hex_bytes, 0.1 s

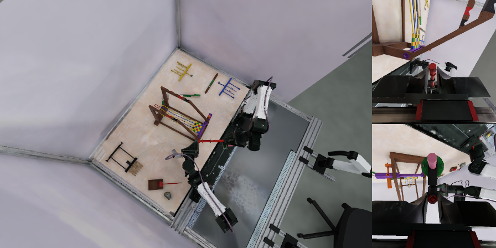R 253 1075 205, -59 80 -14, -2 -19 -98, 25. L 67 1091 202, 4 19 98, -14 -97 19, 20. Camera 1298, 1 96 28, 100 -1 0

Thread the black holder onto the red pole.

7F37F38048087F8813FFF7EB7FA8017FA805804FFF
